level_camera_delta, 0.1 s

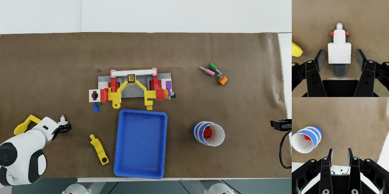R 457 550 -26, 0 100 -1, 100 0 10, 36. L -439 840 -55, -2 98 19, 99 0 11, 66. Camera 858, 0 99 12, 100 0 0

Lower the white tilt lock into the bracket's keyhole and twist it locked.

R500500500500500500501 L500501499501499500496
